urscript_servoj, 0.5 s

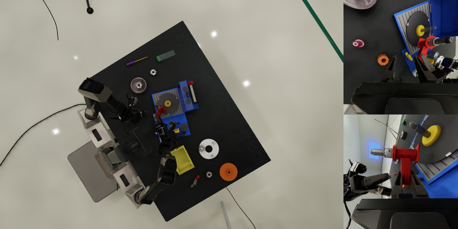R joints 43 111 -57 -46 23 36, 334 77 90, 23 93 -27, 28 -33 -90, 22. L joints -61 78 -46 7 48 -88, 276 152 120, 59 -4 -81, 63 -61 48, 50. Camera 382 -31 1459, 3 5 -100, 85 -52 0
servoj([0.7485, 1.9435, -0.9970, -0.8052, 0.4054, 0.6206]) # right
rq_move(199) # right
servoj([-1.0577, 1.3683, -0.7977, 0.1215, 0.8439, -1.5313]) # left
rq_move(128) # left

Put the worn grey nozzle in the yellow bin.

rq_move(255) # right
servoj([-1.0367, 1.3034, -0.8600, -0.0278, 0.8093, -0.9944]) # left
rq_move(126) # left
